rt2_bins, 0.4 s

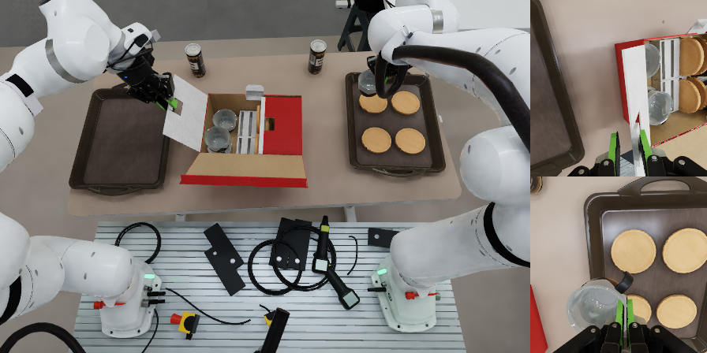R 516 -376 162, -1 0 -100, -8 -100 0, 6. L 418 238 220, -10 -39 -92, -7 -92 39, 25. Camera -151 -9 959, 42 0 -91, -4 -100 -1

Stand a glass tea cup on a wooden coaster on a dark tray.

0 134 85 114 128 128 128 254 128 128 128 128 128 128 182
